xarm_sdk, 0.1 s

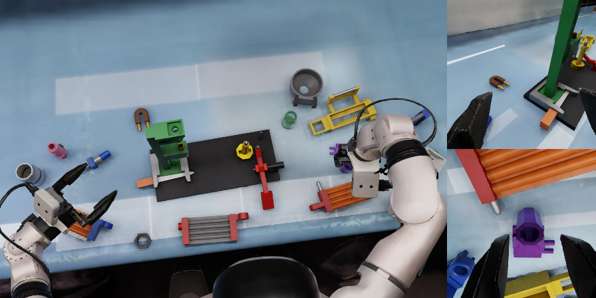R 289 -253 48, 0 1 -100, 11 99 1, 44. L 281 262 127, 66 -72 -18, -72 -69 12, 79. Camera 86 37 952, 28 -3 -96, -10 -100 0
right.set_servo_cartesian([288.8, -253.0, 47.7, 179.5, 0.1, 173.9])
right.set_gripper_position(444)
left.set_servo_cartesian([280.6, 261.9, 126.7, 147.7, -77.4, -14.6])
left.set_gripper_position(805)

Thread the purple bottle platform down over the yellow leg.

right.set_servo_cartesian([287.8, -257.1, 36.8, 180.3, 0.0, 173.7])
right.set_gripper_position(417)
left.set_servo_cartesian([280.4, 261.7, 126.5, 147.8, -77.4, -14.6])
left.set_gripper_position(812)
